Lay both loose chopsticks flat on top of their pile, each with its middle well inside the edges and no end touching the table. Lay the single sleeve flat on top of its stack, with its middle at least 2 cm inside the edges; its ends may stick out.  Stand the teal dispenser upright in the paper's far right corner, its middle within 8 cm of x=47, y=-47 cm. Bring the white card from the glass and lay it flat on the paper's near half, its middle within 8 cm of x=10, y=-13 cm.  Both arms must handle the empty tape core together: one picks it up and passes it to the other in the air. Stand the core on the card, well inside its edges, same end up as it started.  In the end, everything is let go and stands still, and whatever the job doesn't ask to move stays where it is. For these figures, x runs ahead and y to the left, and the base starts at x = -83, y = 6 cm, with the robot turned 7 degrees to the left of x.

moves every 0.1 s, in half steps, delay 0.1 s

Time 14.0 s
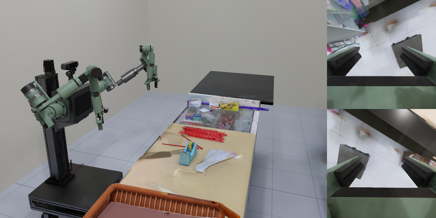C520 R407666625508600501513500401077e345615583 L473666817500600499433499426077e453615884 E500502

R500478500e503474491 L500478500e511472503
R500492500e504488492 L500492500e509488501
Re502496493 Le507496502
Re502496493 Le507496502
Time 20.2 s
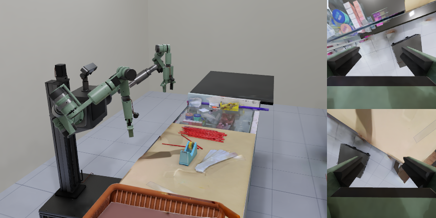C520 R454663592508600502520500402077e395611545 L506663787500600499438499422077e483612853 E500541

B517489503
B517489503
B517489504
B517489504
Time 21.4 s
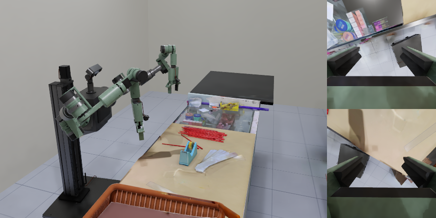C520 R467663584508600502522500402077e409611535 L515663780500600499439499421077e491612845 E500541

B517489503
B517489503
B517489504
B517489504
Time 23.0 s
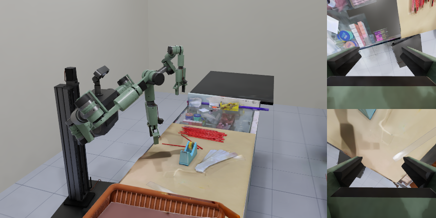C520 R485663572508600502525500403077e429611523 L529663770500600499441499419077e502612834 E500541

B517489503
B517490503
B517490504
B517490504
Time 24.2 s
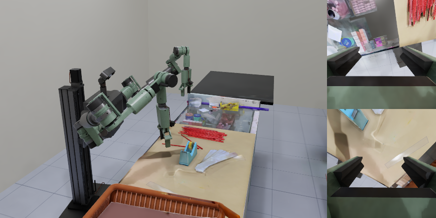C520 R499663564508600502526500404077e443611513 L539663763500600499443499418077e511612826 E500541

B517489504
B517489504
B517490504
B517490503
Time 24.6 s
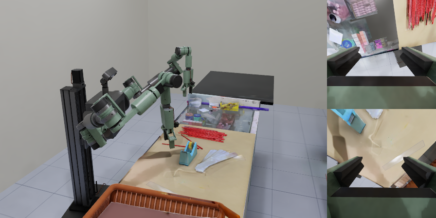C520 R504663561508600502527500404077e449611510 L542663760500600499444499417077e514612823 E500541

B516490503
B516489503
B516489504
B517489504
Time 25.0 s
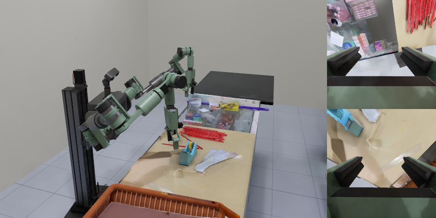C520 R508663559508600502528500404077e453611508 L545663758500600499444499417077e517612821 E500541

B517489504
B517489504
B517489504
B517489504
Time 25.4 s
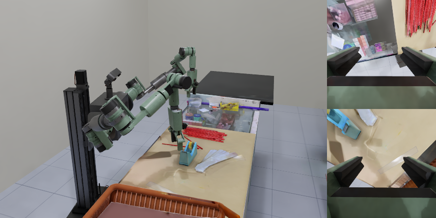C520 R513663556508600502528500404077e458611505 L548663756500600499445499417077e520612819 E500541

B517489503
B517489503
B517489504
B517489504
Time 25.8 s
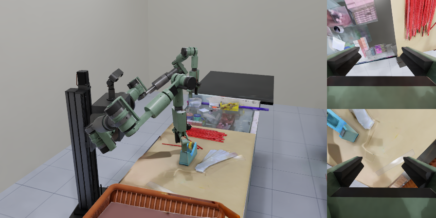C520 R517663554508600502529500404077e463611502 L552663753500600499445499416077e523612816 E500541

B517489504
B517489504
B517490504
B517490503
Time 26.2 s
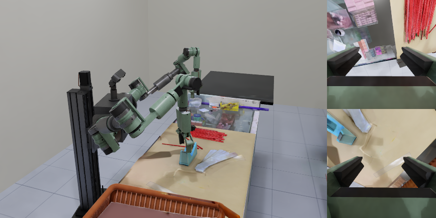C520 R522663551508600503530500404077e468611499 L555663751500600499446499416077e526612814 E500541

B517490503
B517489504
B517489504
B517489504
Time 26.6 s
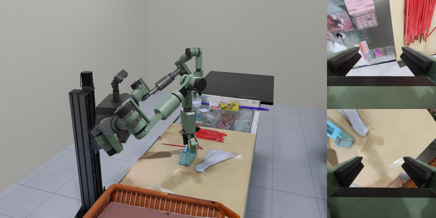C520 R527663549508600503530500405077e473611496 L559663749500600499446499416077e529612811 E500541

B513492503
B508494502
B504497501
hold
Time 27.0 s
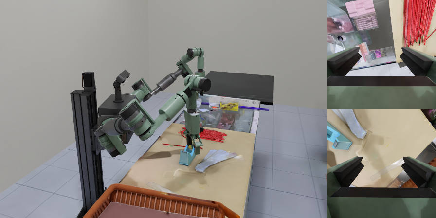C520 R530663547508600503531500405077e476612494 L561663747500600499447499416077e531612810 E500541

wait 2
R483518490500514502477
R465536482500530502477
R446556473501548504483
R429572463501560506500
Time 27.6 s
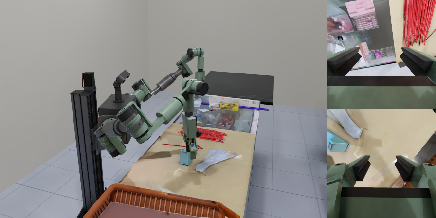C520 R522673543506600500501500400050e470616488 L561663748500600499447499415077e531612810 E500541

R420582458501566506505
R418582458501568506500
R423578461503562506500
R427574465503560506500
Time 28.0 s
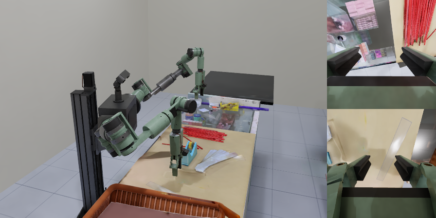C520 R507688535502600499458500409052e458622480 L561663748500600499447499415077e531612810 E500541

R448554474500544504500
R467534482500528504500
R483516492500514502500
R496504499
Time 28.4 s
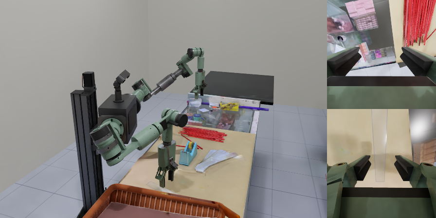C520 R498697531500600500437500422052e449628475 L561663747500600499447499415077e531612810 E500541

hold
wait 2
R504520503
R507540509
R505546509
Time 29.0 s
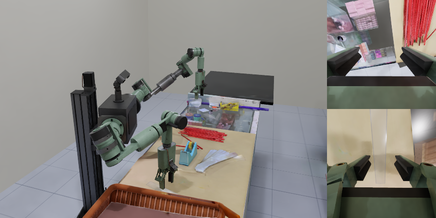C520 R499702532500600500437500422052e449628475 L561663747500600499447499415077e531612810 E500541

R505548507
R502536504
R500522500
R500510500
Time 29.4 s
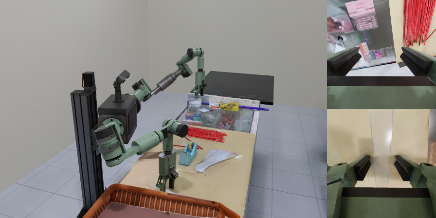C520 R500709533500600500437500422052e450628475 L561663747500600499447499415077e531612810 E500541

hold
hold
hold
R500504500
R500506500
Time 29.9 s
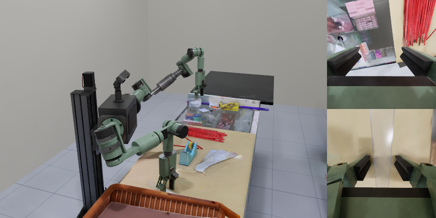C520 R500709533500600500437500422052e450629475 L561663747500600499447499415077e531612810 E500541

R500506500
R500506500
R500500500
R500500500
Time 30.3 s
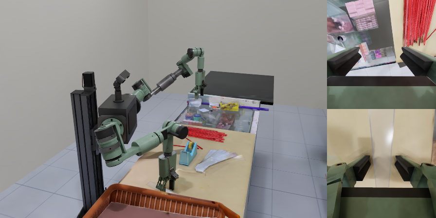C520 R500710533500600500436500423054e450629475 L561663747500600499446499416077e531612810 E500541

R500500500
R500496500
R500496498
hold
R498496500500500500495
R500494500500500500495
R500496500500500500490
R500498500500500500490
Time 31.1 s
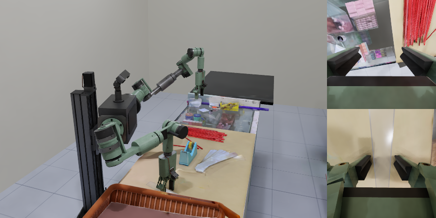C520 R500709533500600500437500423045e450629475 L561663747500600499447499415077e531612810 E500541

R500500500500500500490
R500500500500500500490
R500500500500500500490
R498500500500500500490
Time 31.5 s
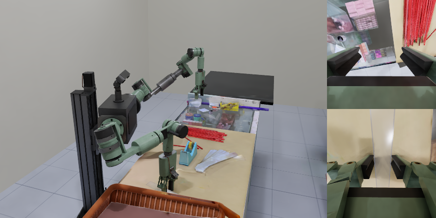C520 R500709533500600500437500423038e450629475 L561663747500600499447499415077e531612810 E500541

R500500500500500500495
R500500500500500500495
R500500500500500500495
R500466500500500500505
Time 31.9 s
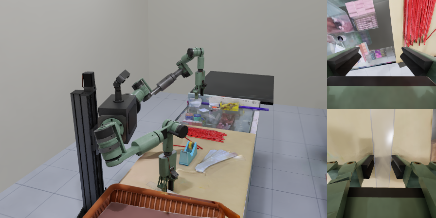C520 R499708532500600499436499423038e450628475 L561663747500600499447499415077e531612810 E500541

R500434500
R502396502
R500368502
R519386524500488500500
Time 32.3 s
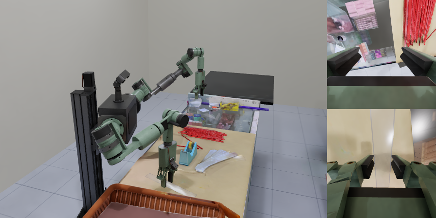C520 R499689532499600499436499423037e454624478 L561663747500600499447499415077e531612810 E500541

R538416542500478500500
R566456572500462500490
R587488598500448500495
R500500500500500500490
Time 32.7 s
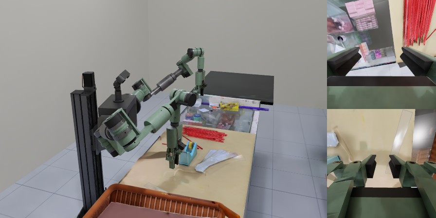C520 R512678547500600500460500408022e465617485 L561663747500600499447499416077e531612809 E500541

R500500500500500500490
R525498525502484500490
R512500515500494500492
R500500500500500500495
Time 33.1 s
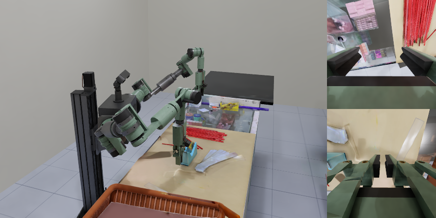C520 R514678548501600500461501408010e470615488 L561663747500600499447500415077e531612810 E500541

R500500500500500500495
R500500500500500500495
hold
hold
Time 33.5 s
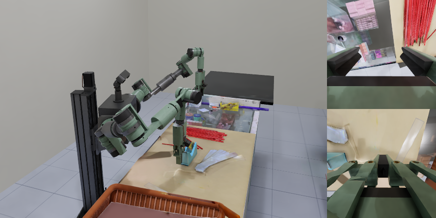C520 R514678548500600500461501408000e468616486 L561663747500600499447500415077e530612810 E500541

hold
R481520478500510500540
R463540458500522500540
R444560436500532500540
R428576420500540500528
R444560436500532500514
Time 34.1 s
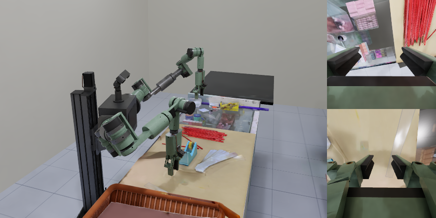C520 R502690535500600500441499419046e458623479 L561663748500600499447500415077e530612810 E500541

R460542457500522500507
R481520478500510500500
R497504494
hold
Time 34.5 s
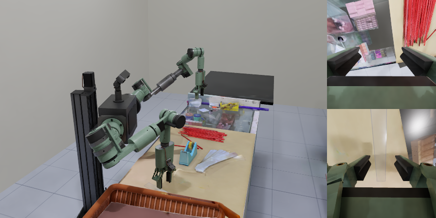C520 R496696528499600500433499426052e447629474 L561663747500600499447500415077e531612809 E500541

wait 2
R502522504
R505544507500496500500
R503552508
R503552506500498500500
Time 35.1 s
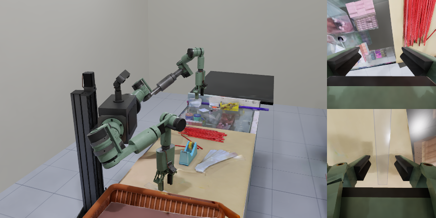C520 R497703530500600500434500425052e447630474 L561663747500600499447500415077e531612809 E500541

R502538502
R500524500
R500512500
hold
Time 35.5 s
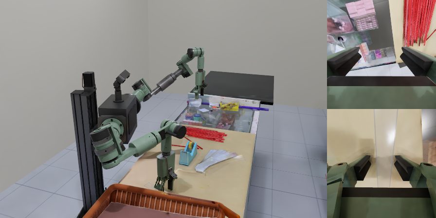C520 R498709530500600500435500424052e447630474 L561663747500600499447500415077e531612809 E500541

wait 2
R500502500
R500506500
R498508500
R500506500
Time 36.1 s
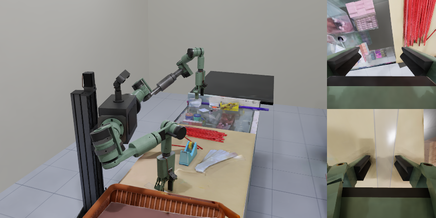C520 R498710530500600500435500424052e447630474 L561663747500600499447500415077e531612809 E500541

R500506498
R500506500
R500500500
R500500500
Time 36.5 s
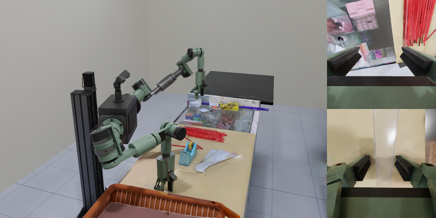C520 R498710530500600500435500424054e446630474 L561663747500600499446500416077e531612809 E500541

R500500500
R500498500
R498496498
R498496498
hold
R500496500500500500495
R500494500500500500495
R500496500500500500490
R500498500500500500490
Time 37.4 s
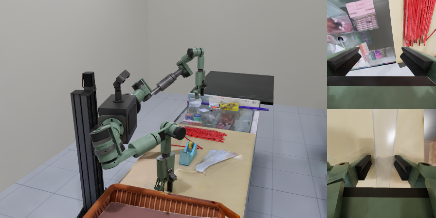C520 R498709530500600500435500424044e446630474 L561663747500600499447500415077e531612809 E500541

R500500500500500500490
R500500500500500500490
R500500500500500500490
R500500500500500500490
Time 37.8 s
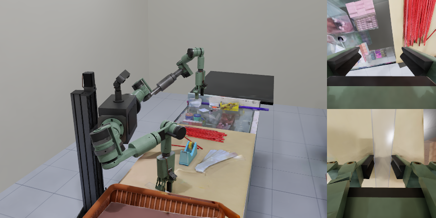C520 R498709530500600500435500424037e446630474 L561663747500600499447500415077e531612809 E500541

R500500500500500500495
R500500500500500500495
R500488500500500500495
R500478500500500500505
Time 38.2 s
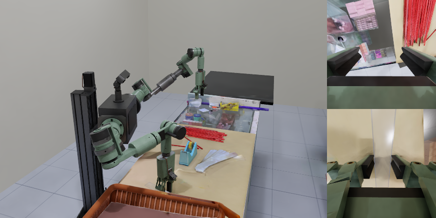C520 R497709530500600499435500424037e447630474 L561663747500600499447500415077e531612809 E500541

R506454503
R511432509
R551452534500476500500
R590476555500452500500
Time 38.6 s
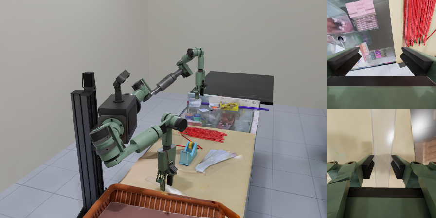C520 R502698533500600500441500419037e454626477 L562663747500600499446500416077e531612809 E500541

R607490567500446500500
R612498570500446500500
R614502572498446502500
R614502574498446502500
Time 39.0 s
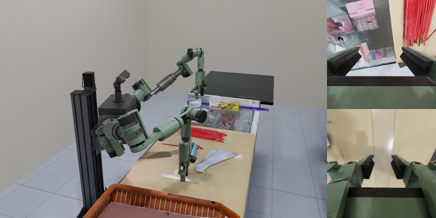C520 R526696547499600500480499402038e476620490 L561663747500600499447500415077e531612809 E500541

R611502577500446500500
R607504577500448500500
R591502593500452500500
R574502605500456500500
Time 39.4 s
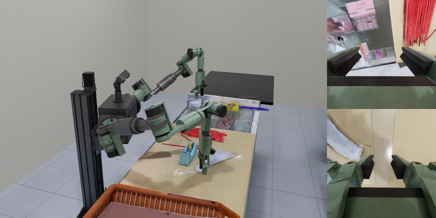C520 R551696567500600500524500403038e499619512 L561663747500600499447500415077e531612809 E500541

R563502617500456500500
R556502624498456500500
R554502626498456500500
R552500626500456500500
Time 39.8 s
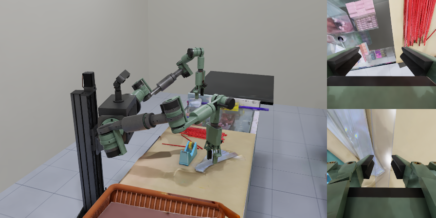C520 R563696590500600499552499414038e512620533 L561663747500600499447500415077e531612809 E500541

R549504617500460500500
R546510611500460500500
R529526571500476500500
R513540537500492502500
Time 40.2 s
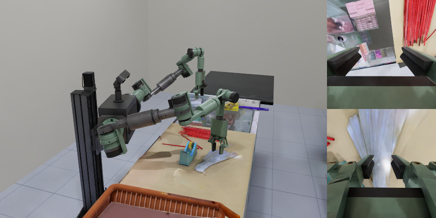C520 R572699613501600500574500432037e520624554 L561663747500600499447500415077e531612810 E500541

R504542514
R500536504
R500520500
R500506500
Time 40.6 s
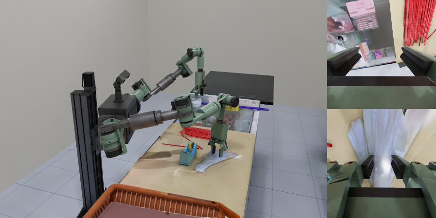C520 R572706614499600500575501433037e522627558 L561663748500600499447500415077e530612810 E500541

hold
hold
R500498500500500500539
R500496500500500500539
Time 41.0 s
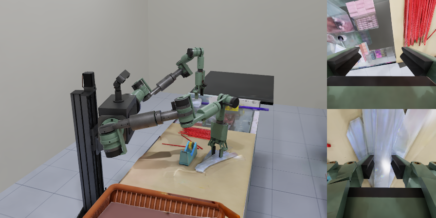C520 R572706614499600500575501433045e522627558 L561663748500600499447500415077e530612810 E500541

R500478500500500500530
R500462500500500500512
R498426500
R496396500
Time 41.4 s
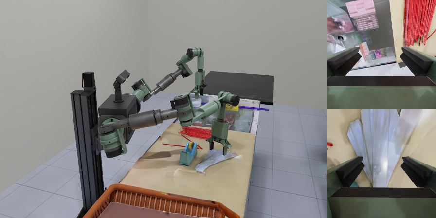C520 R573698612499600499574500432075e520624559 L561663748500600499447500415077e530612810 E500541

R470406506500494498500
R444426507500488498500
R412456505500480500500
R386482506500472500500
